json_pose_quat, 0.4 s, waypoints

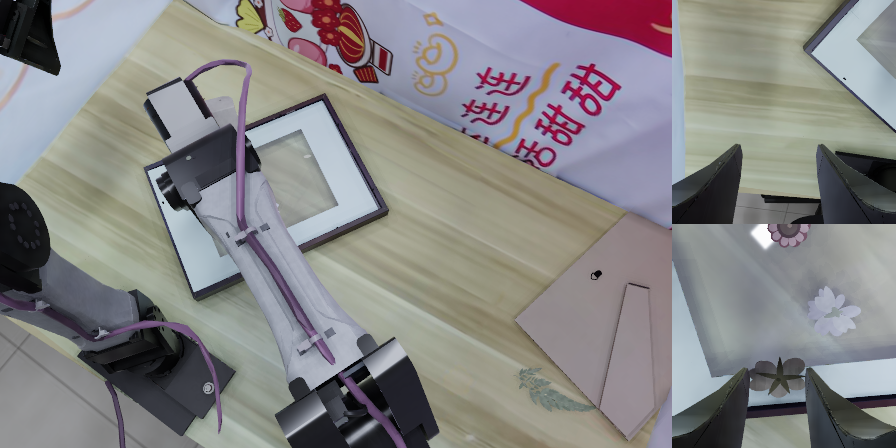R 216 236 73, 21 28 -94, 78 -63 -2, 31. L 204 459 270, 36 5 -93, 18 -98 1, 42. Camera 103 2 699, 26 17 -95, 55 -83 0
{"right": {"position": [0.216, 0.236, 0.073], "rotation": [0.083, -0.889, -0.423, -0.155], "gripper": 0.031}, "left": {"position": [0.204, 0.459, 0.270], "rotation": [0.010, -0.979, -0.088, -0.183], "gripper": 0.042}}

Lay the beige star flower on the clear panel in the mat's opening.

{"right": {"position": [0.225, 0.267, 0.062], "rotation": [0.081, -0.888, -0.415, -0.180], "gripper": 0.000}}
